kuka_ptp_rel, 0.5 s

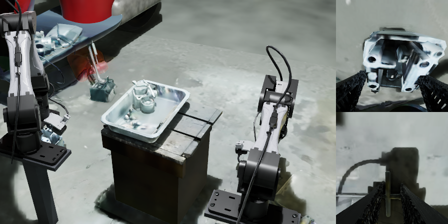R joints 2 177 119 -31 -14 -88, 461 -254 -294, -1 23 -97, 100 -1 -1, 34. L joints 33 144 61 -4 -6 119, 274 503 -209, -1 10 -100, -100 -7 0, 93. Camera -677 -364 751, 76 30 -58, 36 -93 0

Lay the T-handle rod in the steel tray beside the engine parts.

R: PTP_REL {A1 0.06, A2 -0.80, A3 0.55, A4 0.43, A5 0.47, A6 0.15}
R: GRIP(13.6)
L: PTP_REL {A1 -0.11, A2 -0.12, A3 0.05, A4 -0.11, A5 -0.50, A6 -0.17}
L: GRIP(57.1)
